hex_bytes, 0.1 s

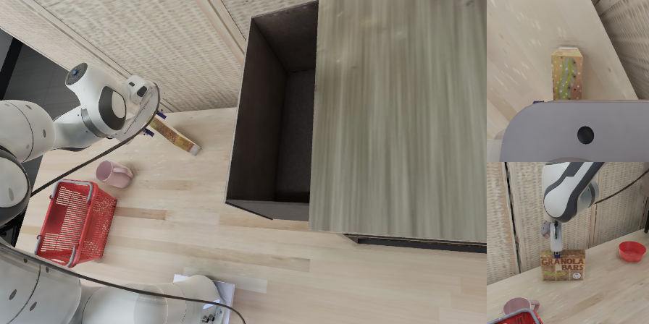R -629 736 446, 0 100 -1, 63 1 77, 55. Camera 869, -38 87 32, 91 40 0

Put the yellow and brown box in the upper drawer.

7F87FF83380E8017FF616
